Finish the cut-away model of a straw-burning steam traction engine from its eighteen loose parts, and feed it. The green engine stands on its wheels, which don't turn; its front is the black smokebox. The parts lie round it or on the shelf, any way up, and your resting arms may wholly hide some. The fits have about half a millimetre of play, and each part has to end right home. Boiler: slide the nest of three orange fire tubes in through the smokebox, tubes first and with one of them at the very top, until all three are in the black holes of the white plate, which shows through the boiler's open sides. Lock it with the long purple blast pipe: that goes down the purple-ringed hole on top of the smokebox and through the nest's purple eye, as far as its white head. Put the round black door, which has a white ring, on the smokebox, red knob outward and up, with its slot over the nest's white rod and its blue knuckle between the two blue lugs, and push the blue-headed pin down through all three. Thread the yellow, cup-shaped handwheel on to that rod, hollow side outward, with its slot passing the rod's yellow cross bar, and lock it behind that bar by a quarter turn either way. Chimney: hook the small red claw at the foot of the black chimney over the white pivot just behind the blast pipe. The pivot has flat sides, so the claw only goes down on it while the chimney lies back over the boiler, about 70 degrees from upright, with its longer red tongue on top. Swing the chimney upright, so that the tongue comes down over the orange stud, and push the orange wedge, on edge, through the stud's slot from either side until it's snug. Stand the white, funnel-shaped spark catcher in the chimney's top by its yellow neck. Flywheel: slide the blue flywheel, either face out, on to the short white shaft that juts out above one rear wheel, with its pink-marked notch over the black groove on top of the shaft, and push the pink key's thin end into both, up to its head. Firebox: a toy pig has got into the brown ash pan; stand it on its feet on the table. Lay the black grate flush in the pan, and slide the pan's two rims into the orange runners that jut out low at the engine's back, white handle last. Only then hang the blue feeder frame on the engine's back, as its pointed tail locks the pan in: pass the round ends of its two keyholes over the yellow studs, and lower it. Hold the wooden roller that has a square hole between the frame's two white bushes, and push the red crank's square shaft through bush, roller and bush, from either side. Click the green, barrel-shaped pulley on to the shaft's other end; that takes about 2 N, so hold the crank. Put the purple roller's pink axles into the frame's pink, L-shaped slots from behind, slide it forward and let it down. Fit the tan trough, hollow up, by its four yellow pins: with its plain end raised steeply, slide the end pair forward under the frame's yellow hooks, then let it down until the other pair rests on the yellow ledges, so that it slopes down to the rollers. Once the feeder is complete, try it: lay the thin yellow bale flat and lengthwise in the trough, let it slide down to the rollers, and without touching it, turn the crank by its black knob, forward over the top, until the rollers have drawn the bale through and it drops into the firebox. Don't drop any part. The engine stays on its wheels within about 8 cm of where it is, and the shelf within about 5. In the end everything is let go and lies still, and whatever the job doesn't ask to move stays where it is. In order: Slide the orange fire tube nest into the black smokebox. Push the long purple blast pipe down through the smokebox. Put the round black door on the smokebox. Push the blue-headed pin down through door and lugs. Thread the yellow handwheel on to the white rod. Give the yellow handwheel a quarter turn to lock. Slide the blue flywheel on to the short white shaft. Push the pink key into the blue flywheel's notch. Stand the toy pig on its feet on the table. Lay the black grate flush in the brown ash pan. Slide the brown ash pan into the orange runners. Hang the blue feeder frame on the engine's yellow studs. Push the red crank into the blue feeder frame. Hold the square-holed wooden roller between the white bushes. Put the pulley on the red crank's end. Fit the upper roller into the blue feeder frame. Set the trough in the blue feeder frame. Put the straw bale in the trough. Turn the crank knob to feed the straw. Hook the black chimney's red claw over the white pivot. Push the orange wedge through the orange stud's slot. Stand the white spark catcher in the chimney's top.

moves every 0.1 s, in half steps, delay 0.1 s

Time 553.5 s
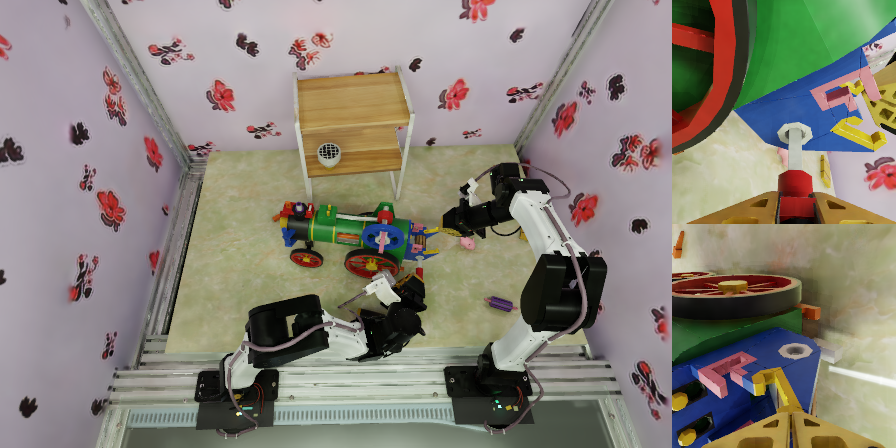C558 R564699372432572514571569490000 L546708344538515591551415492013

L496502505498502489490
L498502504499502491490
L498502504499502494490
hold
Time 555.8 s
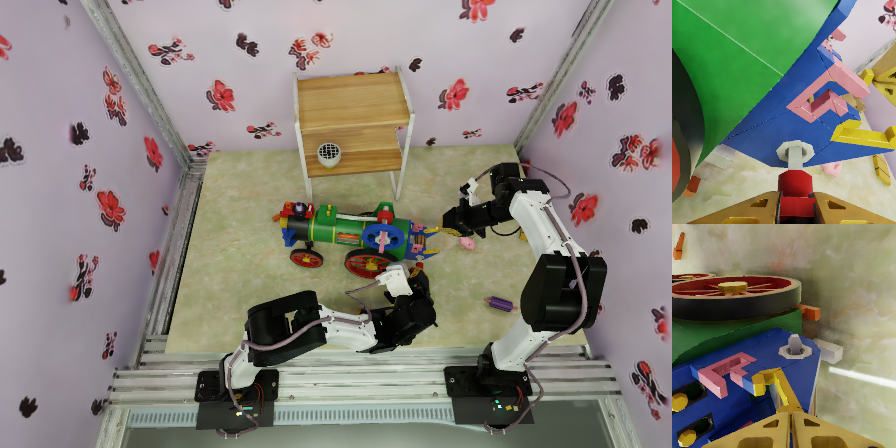C558 R564699372432572514571569490000 L548707348531522593579440488013

R503502498 L496492489501500521490
R503502498 L496492489501500518490
R503500498 L496494489501500518490
R503500498 L496492489501500518490
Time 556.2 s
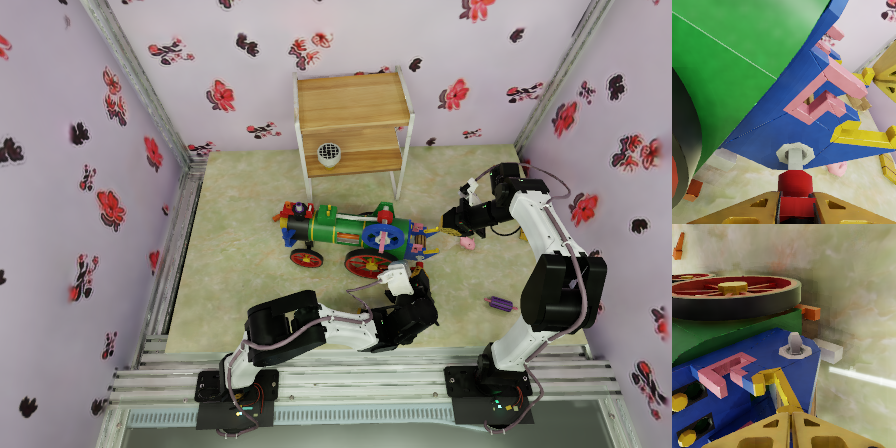C558 R564699372432572514571569490000 L548707348531522593580442487013

R503500498 L496494489500500516490
R503500498 L494494490500500512490
R503500498 L494496490501500509490
L491496493
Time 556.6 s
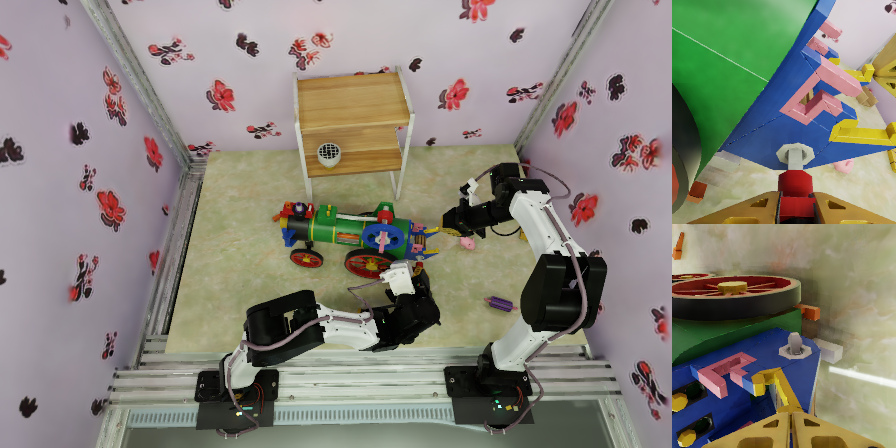C558 R564699372432572514571569490000 L548707348530524592583446487013

L494496497
L493498500
L494498501
L494498501
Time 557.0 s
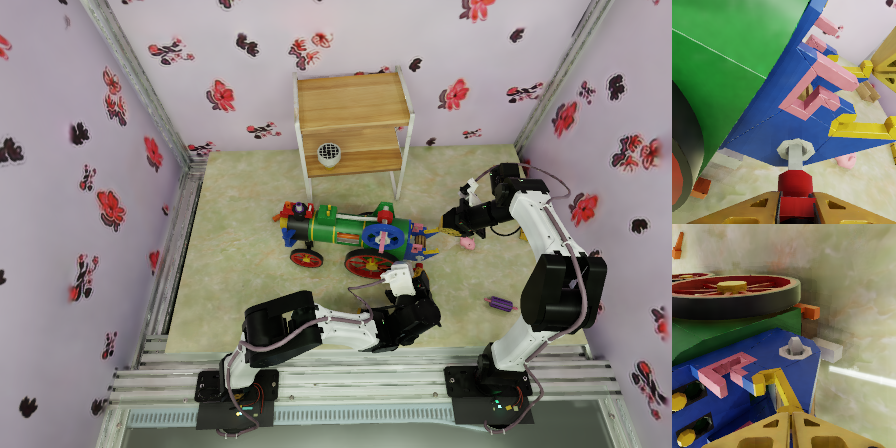C558 R564699372432572514571569489000 L548707347530525592584448487013

L494498501
L494498501
L494498501
L496498500
L496498500
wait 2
L498500504
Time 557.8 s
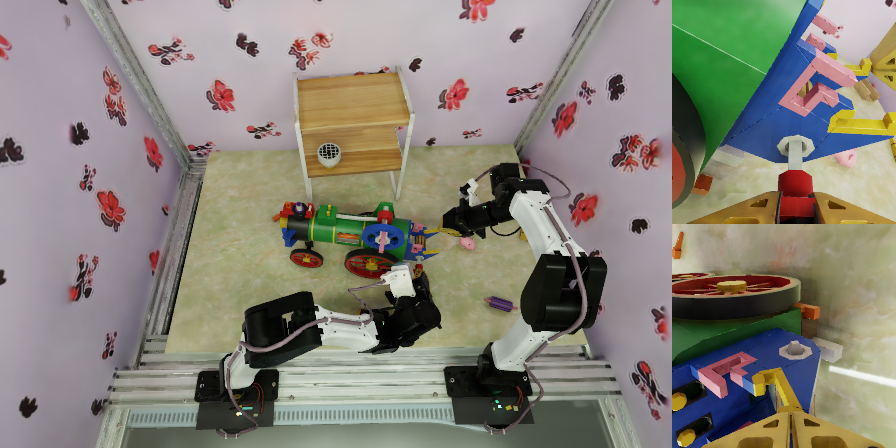C558 R564699372432572514572569489000 L548707347530525592584448486013

L498500504
L498500504
L501502506
L501502506500500496490
L501502506498500492490
L500502507497500483490
L501502509496500477490
R499498503 L501502513494500471490
R499498503 L501504518494500466490
